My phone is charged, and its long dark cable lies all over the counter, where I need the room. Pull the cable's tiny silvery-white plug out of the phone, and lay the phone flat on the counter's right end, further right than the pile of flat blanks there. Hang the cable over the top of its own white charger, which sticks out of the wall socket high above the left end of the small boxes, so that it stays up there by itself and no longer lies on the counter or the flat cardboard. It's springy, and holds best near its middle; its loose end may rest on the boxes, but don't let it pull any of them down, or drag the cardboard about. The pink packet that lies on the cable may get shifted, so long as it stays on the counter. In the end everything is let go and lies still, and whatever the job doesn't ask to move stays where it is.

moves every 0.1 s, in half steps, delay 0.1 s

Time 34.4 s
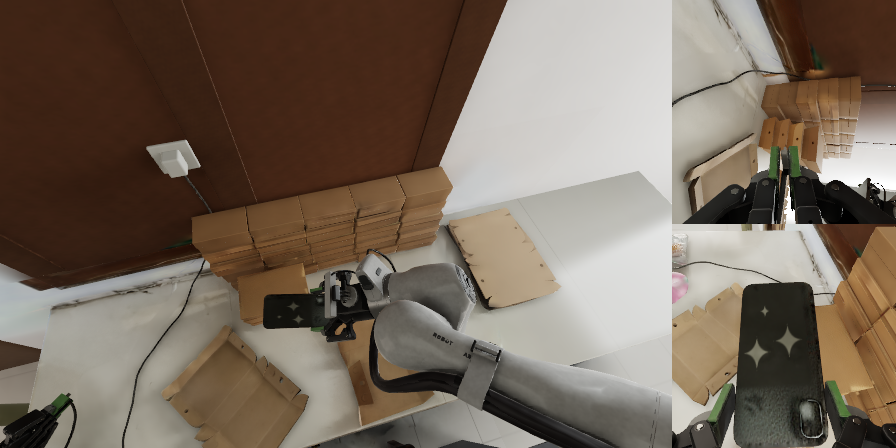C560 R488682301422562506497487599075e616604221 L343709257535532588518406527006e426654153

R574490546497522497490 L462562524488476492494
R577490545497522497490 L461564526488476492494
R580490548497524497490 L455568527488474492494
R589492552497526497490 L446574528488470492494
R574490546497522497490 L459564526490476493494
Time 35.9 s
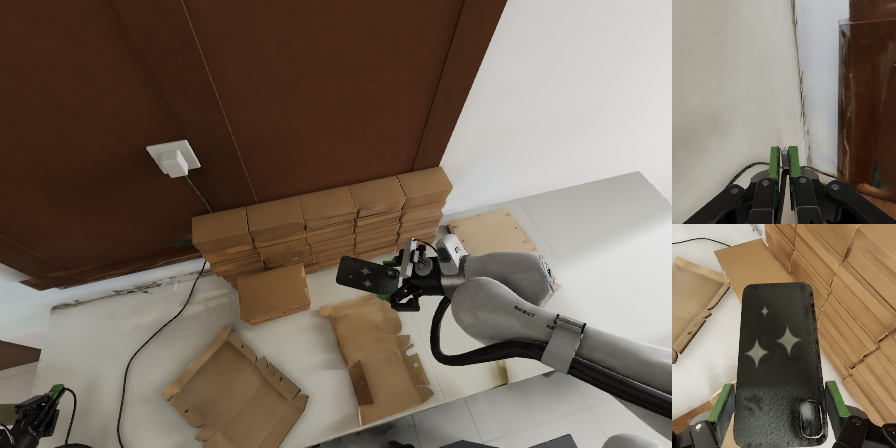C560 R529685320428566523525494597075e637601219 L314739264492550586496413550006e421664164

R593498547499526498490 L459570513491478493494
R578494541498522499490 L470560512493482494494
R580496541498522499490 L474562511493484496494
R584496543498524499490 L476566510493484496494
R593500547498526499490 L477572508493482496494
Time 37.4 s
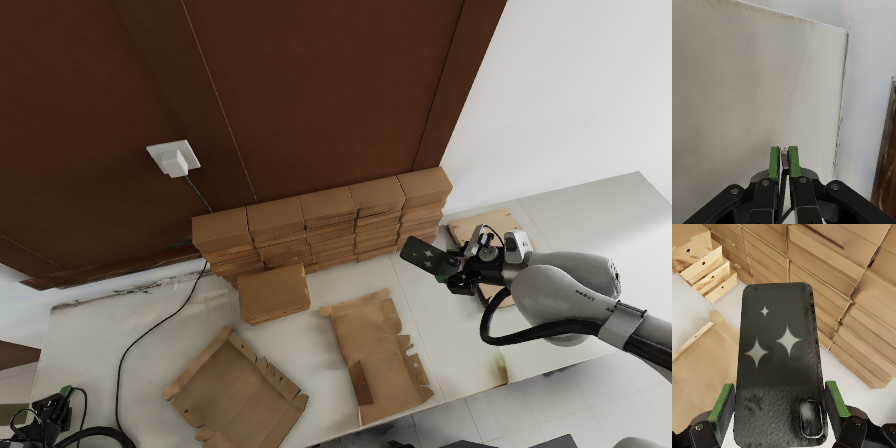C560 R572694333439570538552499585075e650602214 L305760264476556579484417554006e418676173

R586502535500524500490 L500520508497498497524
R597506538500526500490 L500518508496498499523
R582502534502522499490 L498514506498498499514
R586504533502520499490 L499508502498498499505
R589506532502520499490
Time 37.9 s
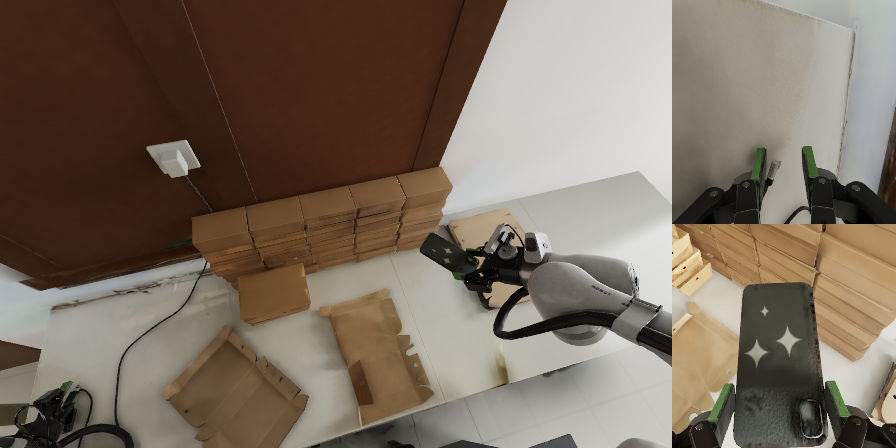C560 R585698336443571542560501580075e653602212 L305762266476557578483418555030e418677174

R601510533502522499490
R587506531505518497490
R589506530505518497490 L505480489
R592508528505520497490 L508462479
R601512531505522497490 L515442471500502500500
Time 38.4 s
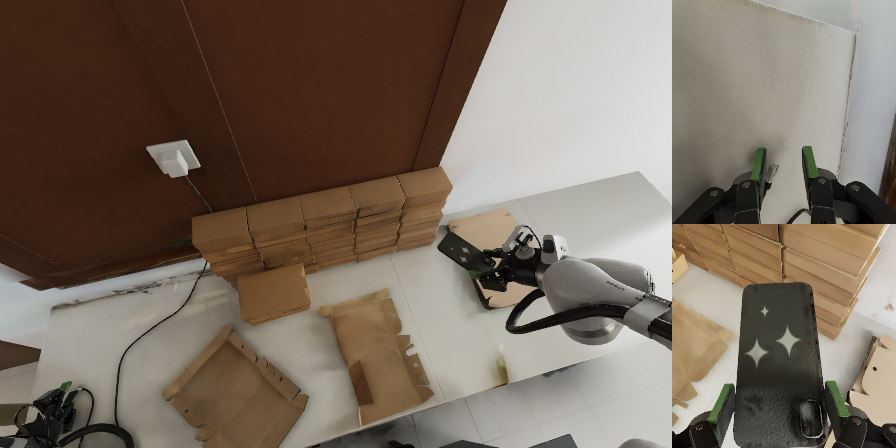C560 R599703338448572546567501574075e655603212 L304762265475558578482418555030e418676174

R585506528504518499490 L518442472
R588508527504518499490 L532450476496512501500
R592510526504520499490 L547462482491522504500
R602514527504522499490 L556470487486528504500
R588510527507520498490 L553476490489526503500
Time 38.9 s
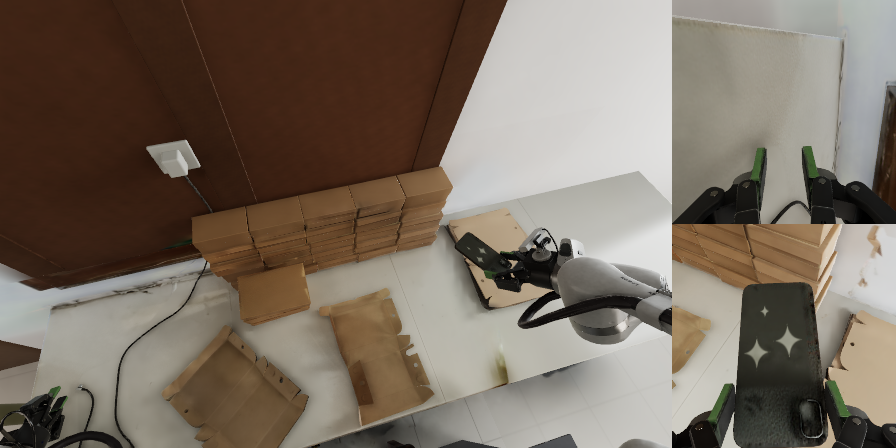C560 R614708340452572550573502568075e657603212 L304755262476559577487420558030e419672171

R590512526507520498490 L553484488486528504500
R590514526505520497490 L556490487486530504500
R597518525505522497490 L558494487484534506500
R582510525505518497490 L551494488486530506500
R585514524505518497490 L549494487486530506500
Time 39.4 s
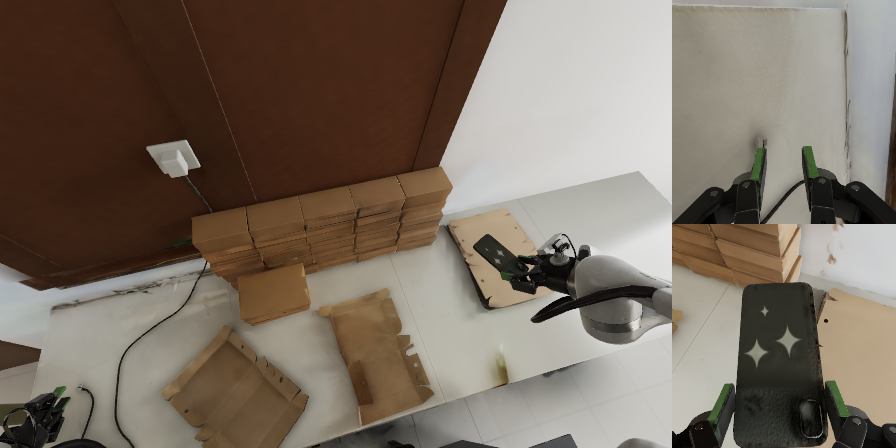C560 R628714340456572554579502561075e660604213 L308753261484565575498424565030e419668171

R590514526505520497490 L551494490483532508500
R601518527505522495490 L553496490483536510500
R587510529505518495490 L548496493485530508500
R589508530507518496490 L548496493485530508500
R595508531507520496490 L548496491483532508500
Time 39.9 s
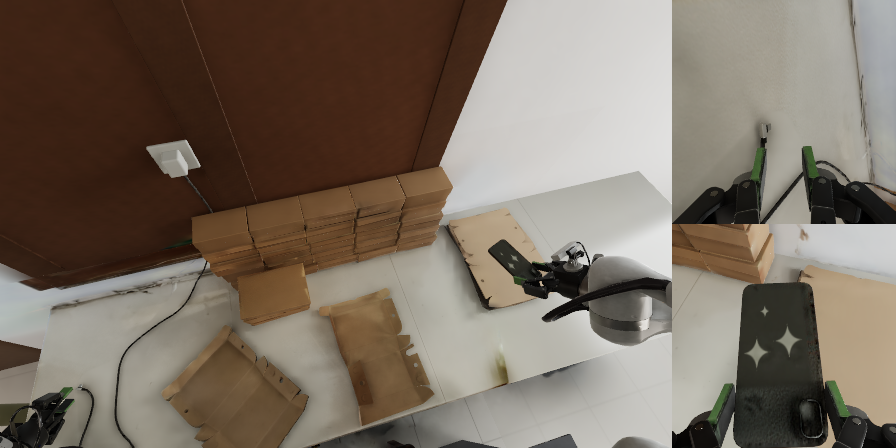C560 R641721339460573556583503555075e664606215 L312753261490570571511430571030e420665171

R606514530507522496490 L553496490483536508500
R591506530507518496490 L547494488486530506500
R595508531507518496490 L545494488486530506500
R599510530507520496490 L547496488483532508500
R612516532507522496490 L551498488483536510500
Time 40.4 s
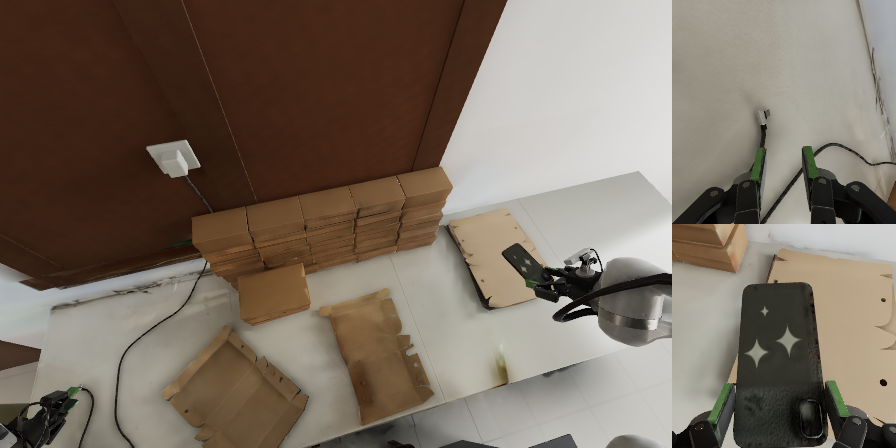C560 R653727338465573559587503548075e670609217 L316754260496576565525437574030e420663173

R596510529507520496490 L546496490486530506500
R599512530507520496490 L547496488486530506500
R606514530507520496490 L549496487484532506500
R616518531505522495490 L552496484481536507500
R603512531505518495490 L548496485486530506500
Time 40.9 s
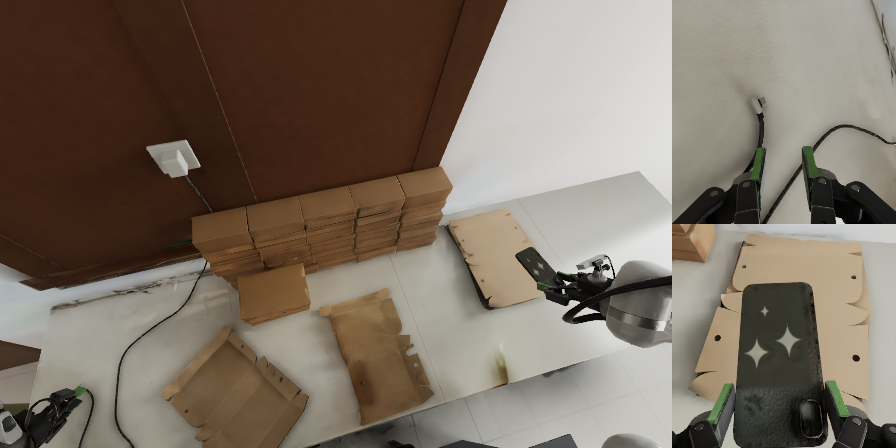C560 R666734338470572562591503541075e679614218 L320754260501581558539446575030e421661174

R608514531506518493490 L548496485486530506500
R614518530506520493490 L551496483484532506500
R625524529505520491490 L555498482481536507500
R610518529504518493490 L549496483484530504500
R615520528504518493490 L551496483484532504500
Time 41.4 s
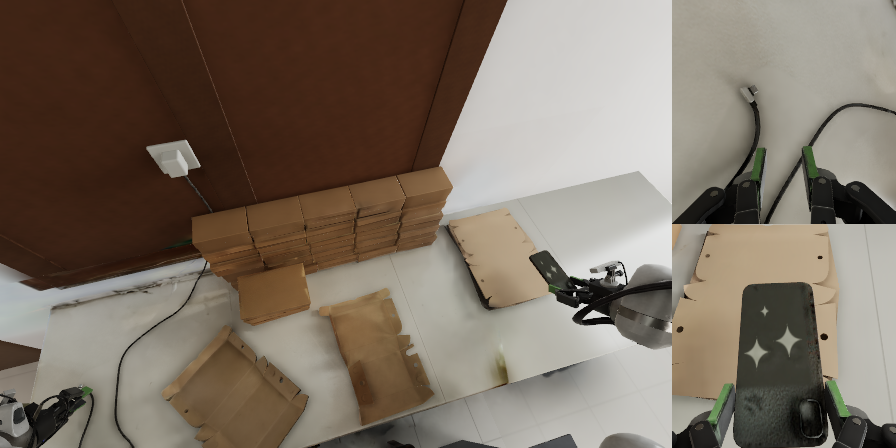C560 R679740337474572564594504533075e688620217 L324754260504586551552455573030e422658176

R621522528505520491490 L551498481484532506500
R632526527505520489490e555556503 L554498480481536507500
R617520527505518489490 L549498481484530504500
R620524526505518491490 L551496481484532504500
R626526524503520490490 L552496479484532504500
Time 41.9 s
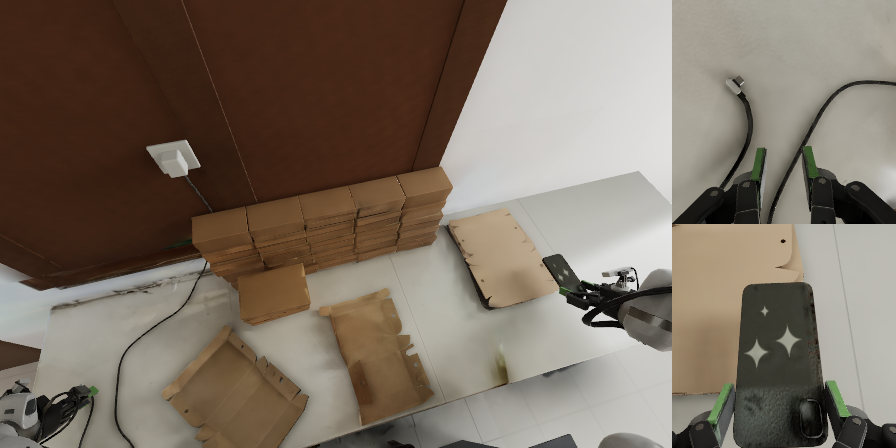C560 R691746337478571567596505526075e695627216 L327754260506590543563464568030e423656178

R637530522501522490490 L554498478482536505500
R623522522501518488490 L550498479484530504500
R625522521501518488490e533544509 L552498479482530503500
R629524520501520488490 L552498477482532503500
R638530519501522488490 L555498476480536505500
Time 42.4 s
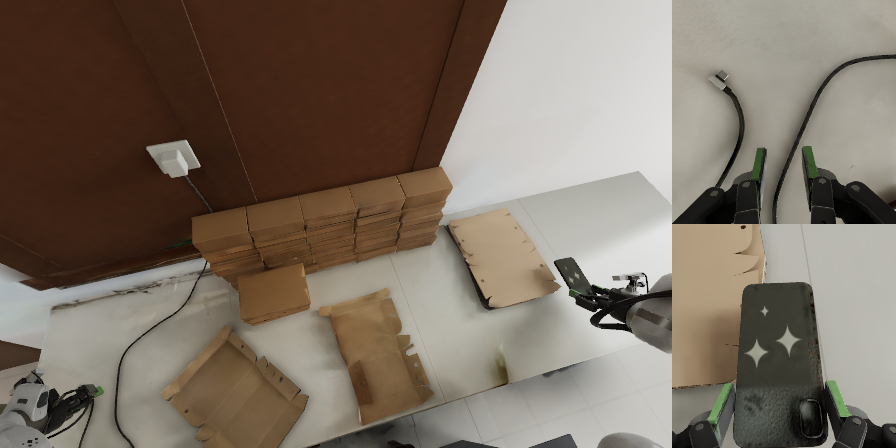C560 R704752337483571568598504520075e701634216 L331754260506594534574473561030e424653180

R624522519501522490490 L551498475485530502500
R622520518500522492490 L555498474482534503500
R617516519499520489490 L556498472480536505500
R615514518499520489490 L556498472480536505500
R599504518499516489490 L562498474476540506500
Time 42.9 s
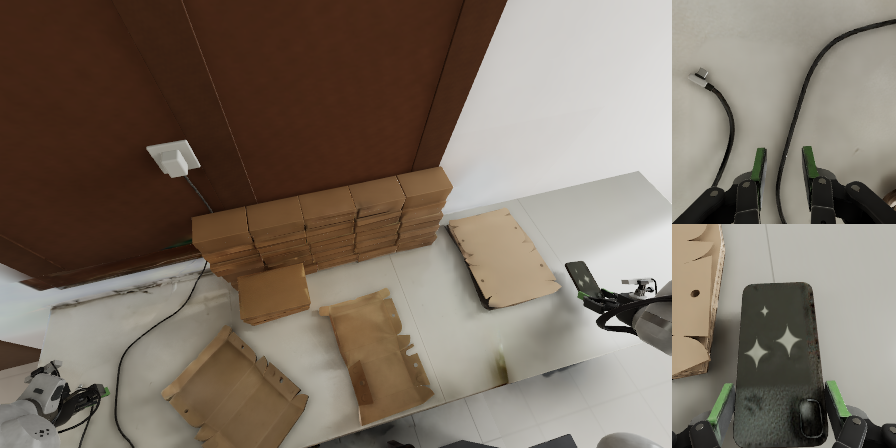C560 R716759337487571569599505513075e705640216 L335754260505597524584483551030e425650182

R582496517499514489490 L564498472473544507500
R570490516499512487490 L558498471478538504500e520458497
R566486515499510487490 L556496470479534502500e521460493
R565484514498510487490 L553498467481532501500
R565482514499510487490 L554498470483532501500
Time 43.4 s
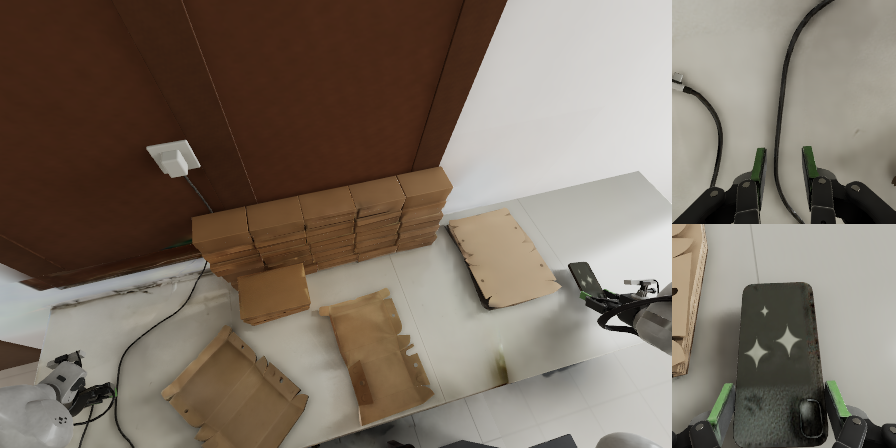C560 R719760337489571570599504511075e707643216 L339754259501599511593495537030e427646184

R555484511499508489490 L554498472484530499500
R536490506498506493490 L555496474484530499500
R518498501 L553496476484530499500
R505500497 L549496474485526500500
R499500496 L543498473488520497500
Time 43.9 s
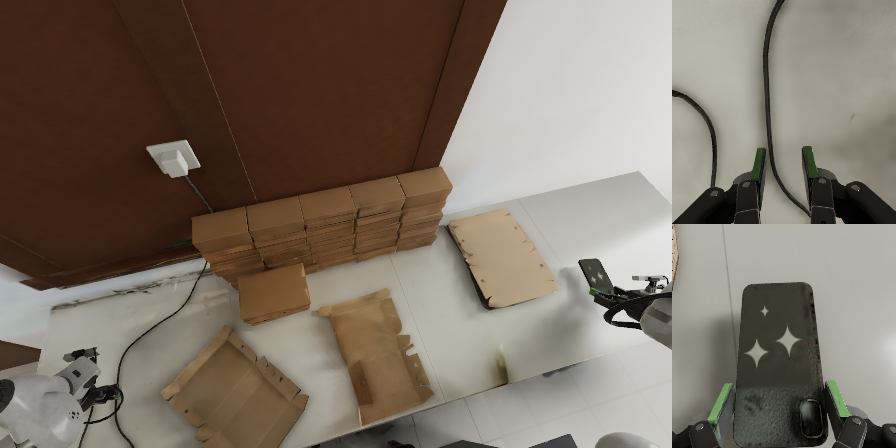C560 R726759339495571570600500507075e707643218 L343754259498600504597501525030e429643185

R497498495 L537498471491516495500
R498496493 L533500470493512494500
R498496493 L531500471493512494500
R497496495 L531502471493510494500
R495498495 L528500475495508495500
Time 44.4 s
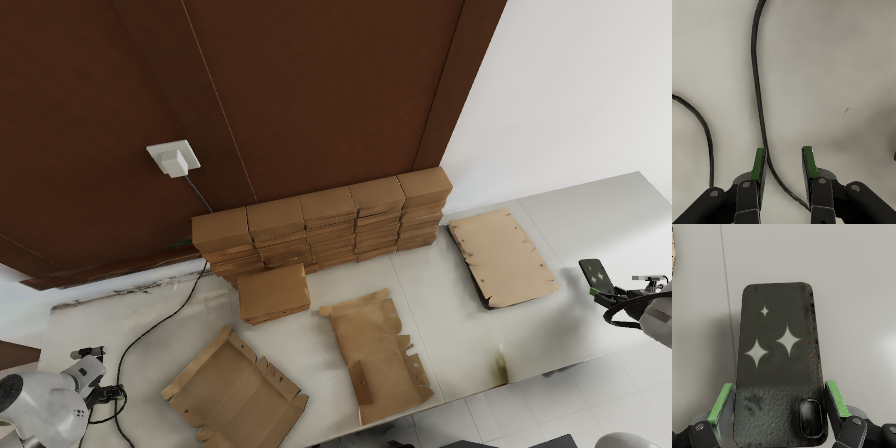C560 R727758339496572570600499506075e706642218 L345754258498600501598502520030e430642185

R493500496 L522498481497504495500
R493502496 L513498489
R495502496 L507498496
L503500503
L502500507
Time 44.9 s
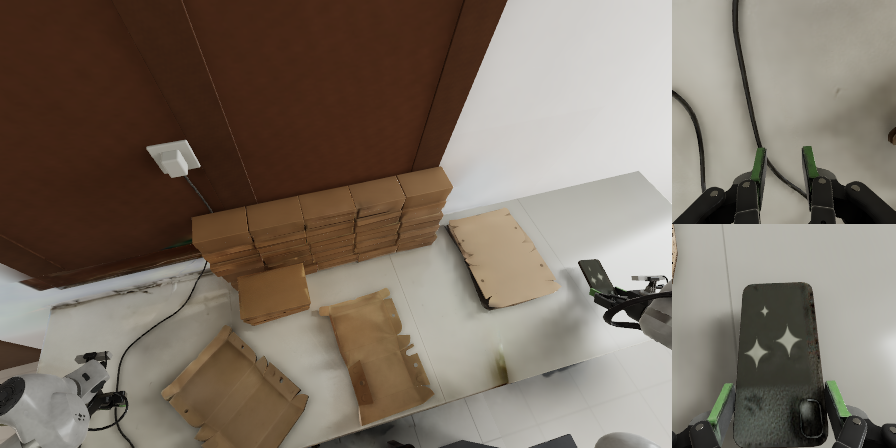C560 R726759339496572569600499507075e706642218 L348754255500600499598500518030e431639185

L500502508
L498502506
L498502506
L498500506
L498502506
L496502505
L497502503
L497502503
L497502503
L497502503
L497502503
L495502503
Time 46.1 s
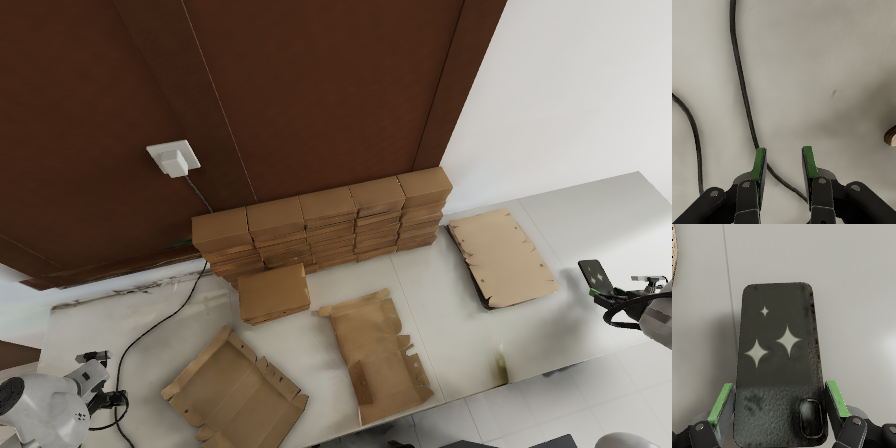C560 R726759339496572569600500507075e706642218 L348754255500600500598500518030e431639185

L495502503
L496502501
hold
hold
hold
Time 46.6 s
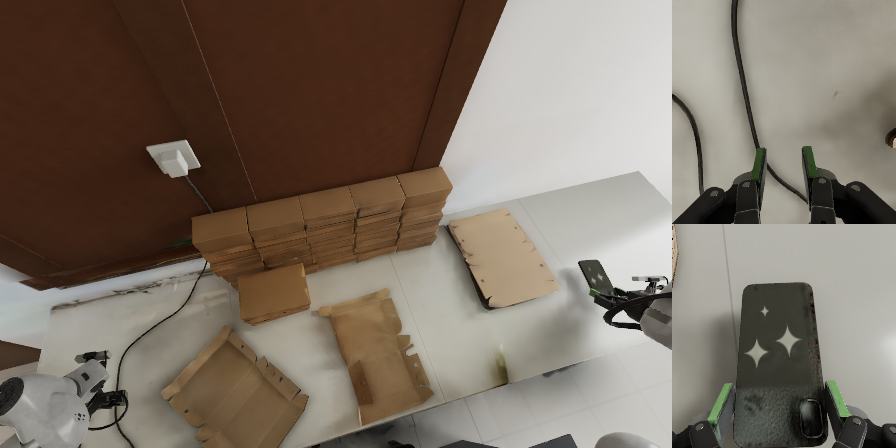C560 R726759338495572569600500507075e706642218 L348754255500600500598500518030e431640185

hold
hold
R499510502 L482508518500498500500
R499520502 L464518538500496500500
R499528502 L449528554498492499500
R499534502 L443534561498492501500
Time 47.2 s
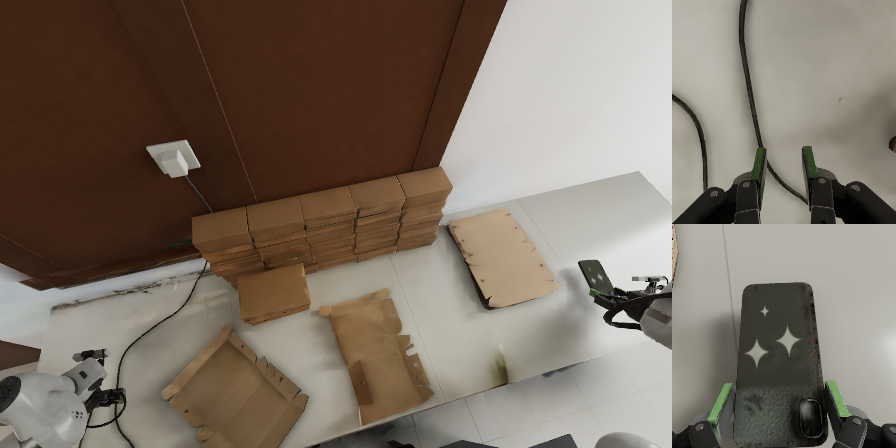C560 R726759338495572569600500507075e706642218 L345754258501600501598499519030e429644187

R501534502 L448532552498490501500
R503532505 L452532545497490503500e475580543
R505530505 L455528533497490503500e481574536
R509528507 L459522528497492503500
R509524507 L467516520497492503500
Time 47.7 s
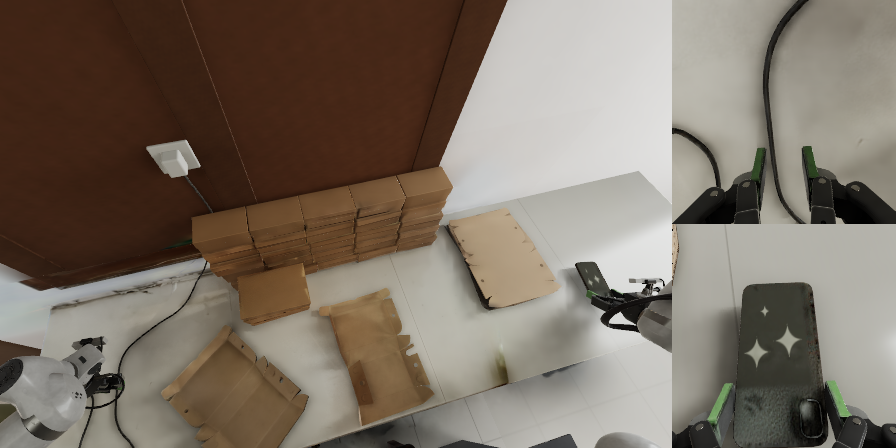C560 R725762338494572569600502507075e707644218 L338760266502600501597498522030e425655193

R510524507 L477516514497494503500
R510524507 L484514512497496503500
R511524505 L487516509496496505500
R509524505 L490510507496498505500
R509524505 L490508506495498505500
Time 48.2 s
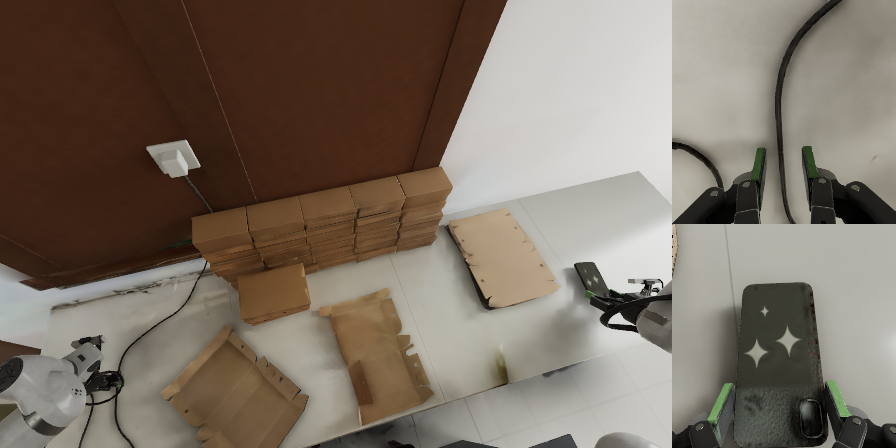C560 R725763338493572570600502507075e708645218 L337764267502600502597497524030e424660195

R509524505 L490508506496498505500
R509524505 L492508506496498505500
R511524505 L492510506496498505500
R511522505 L490508506496498507500
R511522505 L490504507496498507500
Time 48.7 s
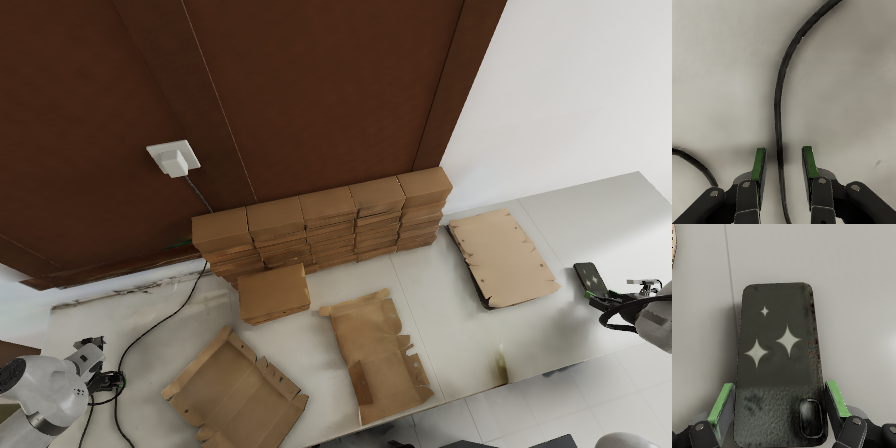C560 R725764338493571570600502507075e709647218 L337766267503600502597497524030e424662195

R509520505 L490500507496498507500e499510504
R509520505 L490498507496498507500e499508504
R507518506 L491496508496498505500
R502512507 L493496504
R502506507 L493496502
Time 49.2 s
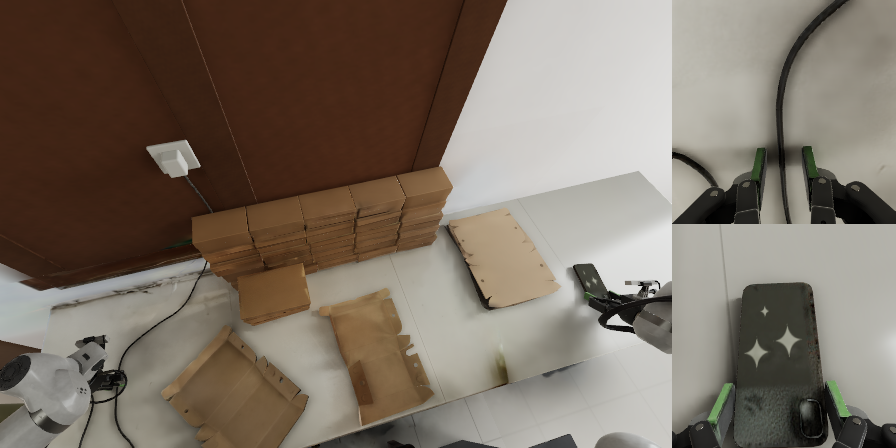C560 R726766338495572569600500507075e710649218 L336766268501600501597499524030e423663195

R500500506 L495498503
R499496504
R498496501
R498496499
R499496498
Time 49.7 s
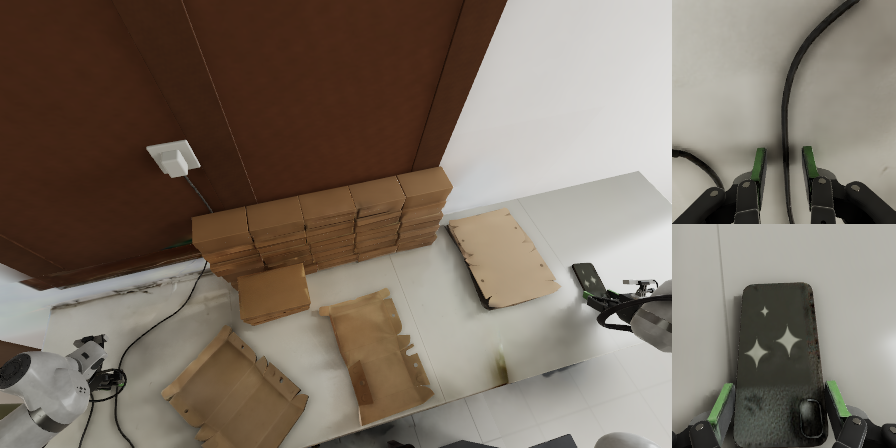C560 R726767339495572570600500507075e710651218 L335766268500600500597500525030e423663195

R501496496
R501496496
R501496496
R499496496
R499496498
R499496496
R499496498
R499496498
R499498498
R499498498
R497500497
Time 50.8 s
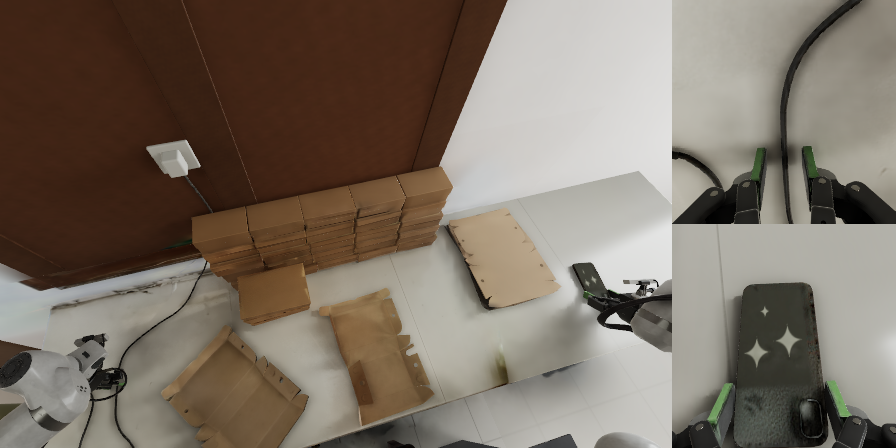C560 R726766339496572570600499507075e710650218 L335766268500600500597500525030e423663196

R497500497
R497500497
R497500497
R497500497 L501502498
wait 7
L502528501
L502530501
L501530502
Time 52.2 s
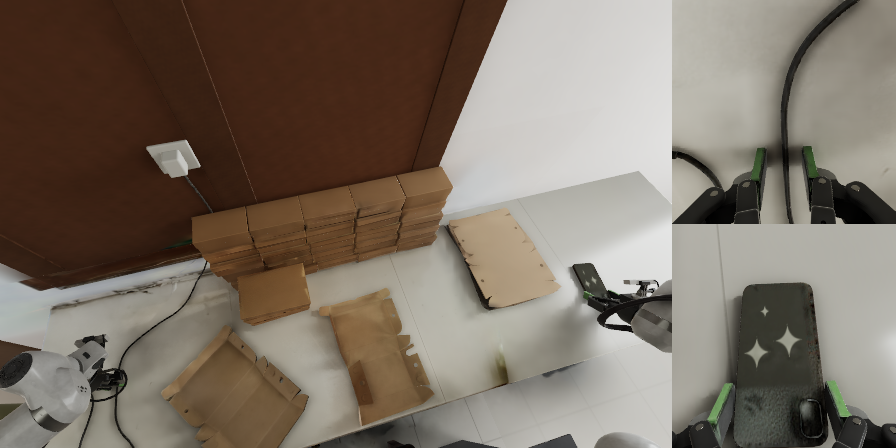C560 R726766339496572569600500507075e710650218 L336766268501600499597500525030e423664196

L499532504e496516501
L499532504502500501470
L499532504502500501470
L499532502502500501473
L498534499502500501482
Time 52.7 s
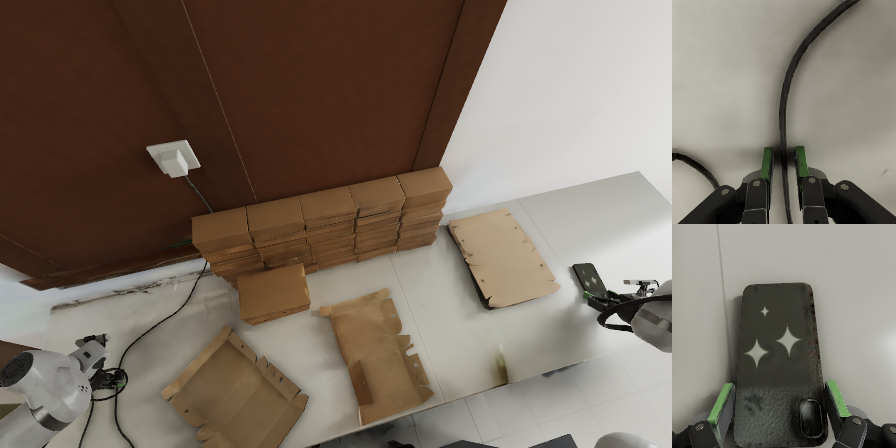C560 R726766339496572569600500507075e710650218 L336766268501600499597500524008e423664196

L499534498502498501492
L499534498502498501495
L499534498502498501495
L499534498502498501495
L499534498
L499534498
L499534498
L499534498
L499534498
L499532498
L499530498
L499530498
L500500500500500500495
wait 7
L500486500
R500498500 L500474500
R500498500500500500514 L500460500
R500498500500500500511 L500446500
